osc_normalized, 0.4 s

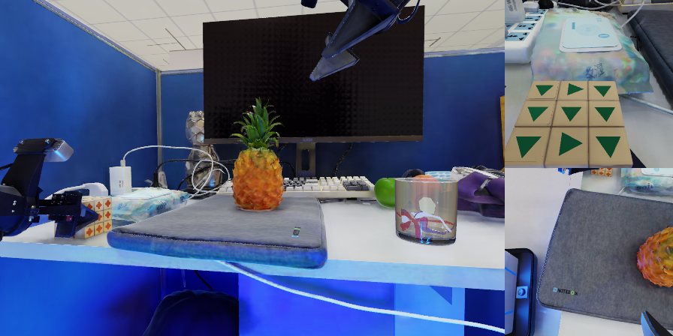R 331 -105 249, 3 68 -73, 100 -5 -1, 87. L 387 276 35, 94 -23 -26, -23 -97 1, 58. Camera -40 -9 123, 100 1 -4, 1 -100 -1

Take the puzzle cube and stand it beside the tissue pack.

[0.000, 0.000, 0.000, 0.000, 0.000, 0.000, -0.99, 0.001, 0.002, -0.002, 0.000, 0.000, 0.000, 0.10]
